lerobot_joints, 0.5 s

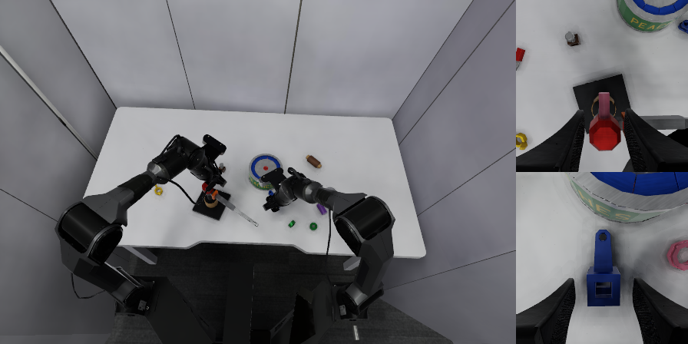R joints 34 109 -58 0 30 0, 308 -105 34, 19 12 -97, 55 -84 0, 50. L joints -32 96 -74 3 57 1, 325 116 170, 22 -10 -97, -55 -83 -4, 33. Camera -89 -22 936, 50 -1 -87, 2 -100 2
{"right_j1.pos": 33.6, "right_j2.pos": 108.7, "right_j3.pos": -57.6, "right_j4.pos": -0.2, "right_j5.pos": 30.4, "right_j6.pos": 0.4, "right_grip.pos": 50, "left_j1.pos": -31.7, "left_j2.pos": 95.7, "left_j3.pos": -74.5, "left_j4.pos": 3.4, "left_j5.pos": 57.0, "left_j6.pos": 0.6, "left_grip.pos": 33}

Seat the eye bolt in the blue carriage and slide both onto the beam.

{"right_j1.pos": 33.8, "right_j2.pos": 111.4, "right_j3.pos": -57.6, "right_j4.pos": -0.9, "right_j5.pos": 26.3, "right_j6.pos": 1.6, "right_grip.pos": 51, "left_j1.pos": -31.7, "left_j2.pos": 95.7, "left_j3.pos": -74.5, "left_j4.pos": 3.4, "left_j5.pos": 57.0, "left_j6.pos": 0.6, "left_grip.pos": 34}
